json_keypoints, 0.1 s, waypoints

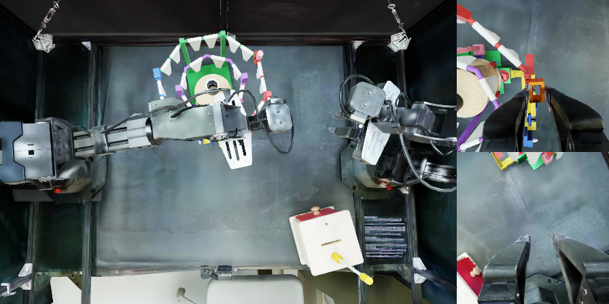R 90 -240 300, 21 48 -85, 92 -39 1, 24. L 74 -31 248, 5 -24 -97, -98 -20 0, 17. Camera -20 6 857, 9 -2 -100, -1 -100 2
{"right": {"points": [64.6, -297.5, 402.5, 69.8, -231.7, 300.0, 110.0, -248.6, 300.4]}, "left": {"points": [68.0, -2.4, 364.4, 55.8, -34.7, 248.0, 92.5, -27.3, 248.1]}}

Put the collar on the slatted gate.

{"right": {"points": [64.8, -296.7, 403.4, 69.4, -231.8, 300.2, 110.3, -248.9, 300.8]}, "left": {"points": [73.5, -6.3, 369.8, 69.2, -38.8, 253.9, 88.8, -35.1, 253.9]}}
